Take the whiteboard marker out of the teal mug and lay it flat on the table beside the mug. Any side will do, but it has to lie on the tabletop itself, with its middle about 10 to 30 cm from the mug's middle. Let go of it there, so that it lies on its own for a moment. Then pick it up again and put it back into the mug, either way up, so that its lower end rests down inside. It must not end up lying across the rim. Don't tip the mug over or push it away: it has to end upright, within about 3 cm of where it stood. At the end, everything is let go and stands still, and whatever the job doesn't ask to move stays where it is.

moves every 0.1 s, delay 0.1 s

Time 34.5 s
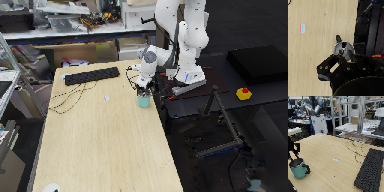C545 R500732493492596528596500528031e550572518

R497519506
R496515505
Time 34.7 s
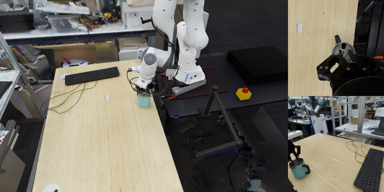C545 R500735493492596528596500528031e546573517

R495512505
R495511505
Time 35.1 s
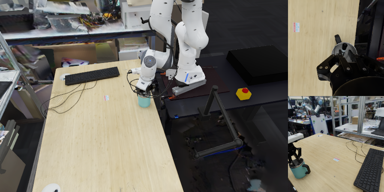C545 R500739494492596528596500528031e542575515

R496509504
R496506504
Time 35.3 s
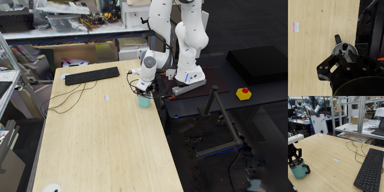C545 R500740494492596528596500528031e541576514

R497503503
R497501503
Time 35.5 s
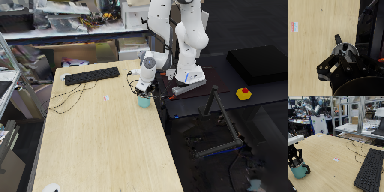C545 R500741494493596528596499527031e540576514

R497500503
R497500503
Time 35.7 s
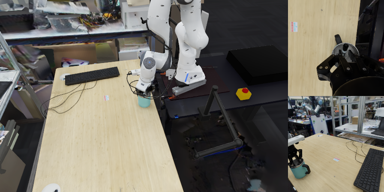C545 R500741494493596528596499527031e540576514

R498500502
hold
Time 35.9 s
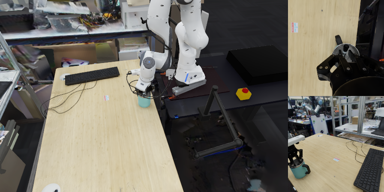C545 R499741495493596528596500527031e540576514

hold
hold
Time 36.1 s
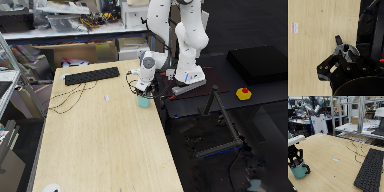C545 R499741495493596528596500527031e540576514

hold
R501500500500499500469
R501500500500499500469
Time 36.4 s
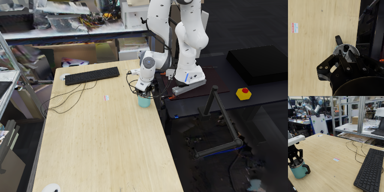C545 R499741495493596528596500527029e540576514

R501500500500500500472
R501500500500500500481
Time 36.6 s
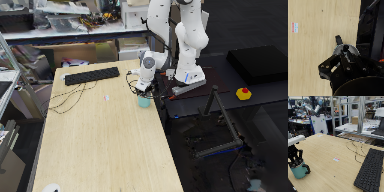C545 R499741495492596528596500528016e540576514

R501500500500500500484
R501500500500500500484
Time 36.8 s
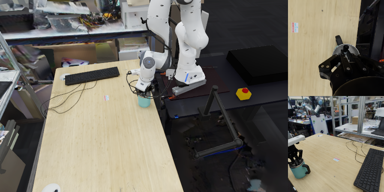C545 R499741495492596527596500527016e540576514

R501500500500500500484
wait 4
R500493503
R499486506
R497473511
R496460516
R495445522
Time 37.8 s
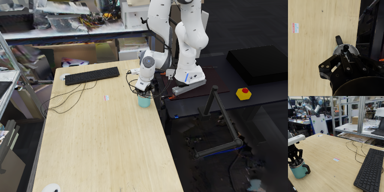C545 R498740495493596527596500527016e541575515

R496434526
R499432526
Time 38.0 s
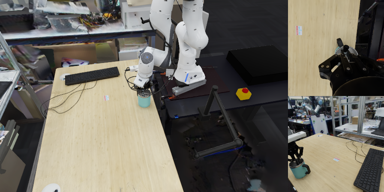C545 R496732498493596526597500526016e549572520

R503434524
R506445520
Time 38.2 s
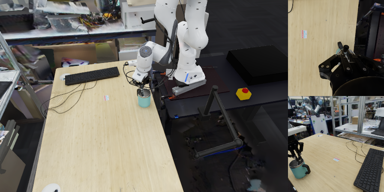C545 R494723500492596527597501526016e559569524

R508456517
R509472512
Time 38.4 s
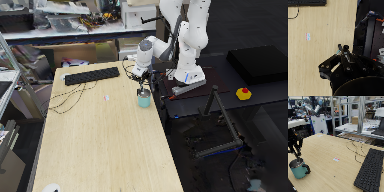C545 R494716502491596527596502526016e566567528

R509483509
R509491507
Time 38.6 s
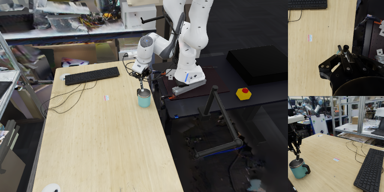C545 R494713503490596527596502527016e570567530

R509495505501499497490
R508496505501499497490
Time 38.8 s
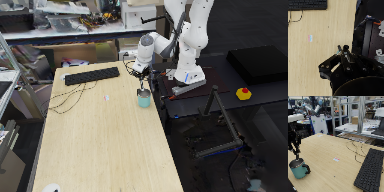C545 R494713503490596527596502527016e571567531

R507496504500499497490
R506495503
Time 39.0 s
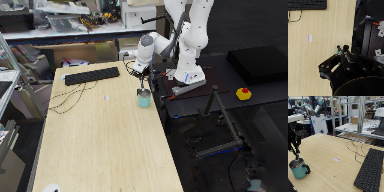C545 R495713504492596527596501527016e572567531

R504496502
R502497501
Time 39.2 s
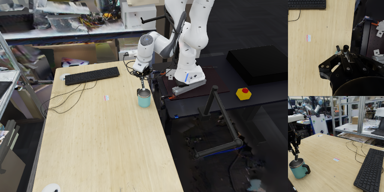C545 R496712504492596527596500527016e572567531

R501498500
hold
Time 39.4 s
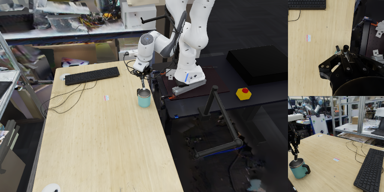C545 R496712504492596527596500528016e574567532

hold
hold
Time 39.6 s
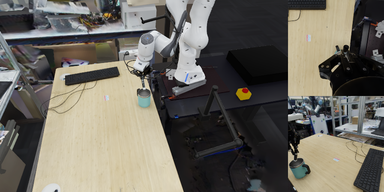C545 R496711504492596527596500528016e574567532

hold
R494501497497501499490
R488502493494502499490
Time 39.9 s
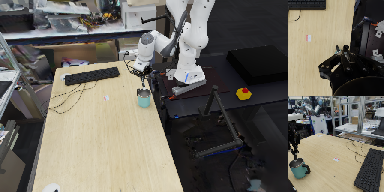C545 R496712504493596527596500527016e574567532

R479502488489503498490
R469502482484504499490
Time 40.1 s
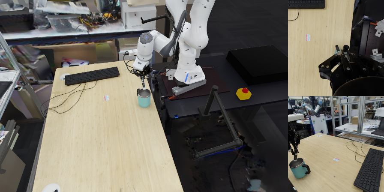C545 R496711504494597524597499526016e574567533

R461505477480505498490
R455510475478505498490
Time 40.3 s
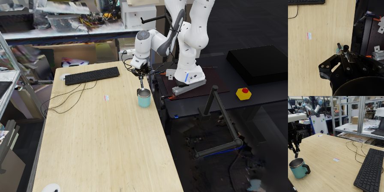C545 R492711501496599513597501523016e572567533

R451517475478505498490
R449524476479505498490
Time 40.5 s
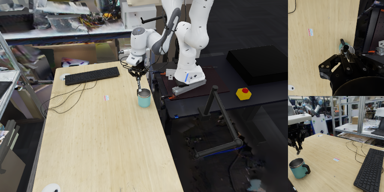C545 R487711497499600499598502520016e567567533

R458524483486504499490
R458530486488503499490
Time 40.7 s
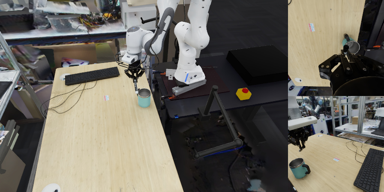C545 R482713493501599487599502517016e561568530

R458535486488503500490
R458535486488503500490
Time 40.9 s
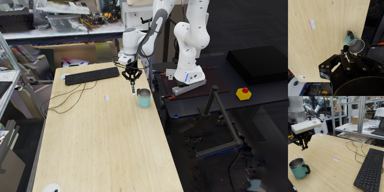C545 R480715492502598482599501515016e557569527

R457542489490503500490
R459547490491503500490
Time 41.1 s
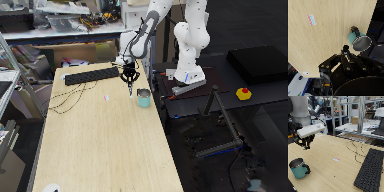C545 R474720488501596472599503512016e549571522

R461551489490503498490
R471541493494502498490
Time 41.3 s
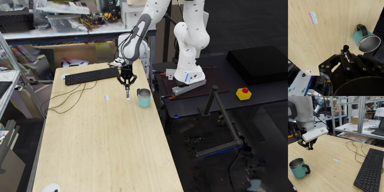C545 R470725486500594466599504510016e542575517

R471542493493502498490
R471543491491502498490
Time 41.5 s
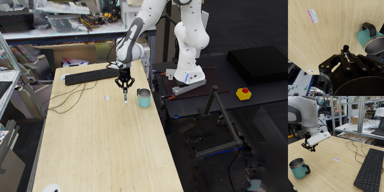C545 R466730485501593463600503509016e536578514

R469547488489503497490
R475540493492502498490
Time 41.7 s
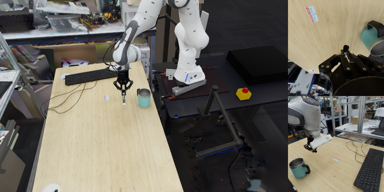C545 R464733484501591459600503508016e532581513

R475544494491503497490
R476547491489503497490
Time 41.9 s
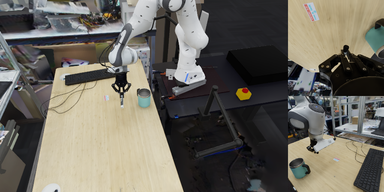C545 R461738482501589455600503507016e527585512

R476547490488503497490
R476551492487503497490
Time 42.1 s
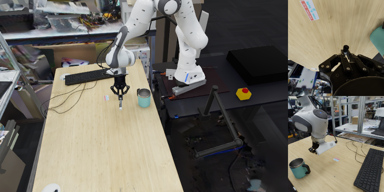C545 R458743480501585448600502505016e520590512

R478553493487504497490
R483550496490503497490
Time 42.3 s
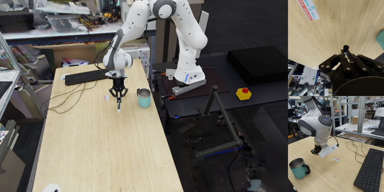C545 R455748479501582443600501503016e515595512

R488546498494502498490
R493535499497501498490
